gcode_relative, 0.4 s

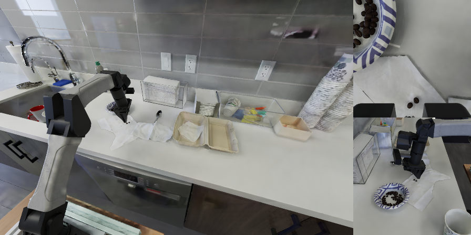R 464 60 33, 21 6 -98, 30 -95 1, 5. Camera 22 -369 482, 76 22 -61, 30 -95 3

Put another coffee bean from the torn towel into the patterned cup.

G91 G1 X-14.9 Y56.4 Z64.7 A1.8 B-8.8 C5.2 S0.0
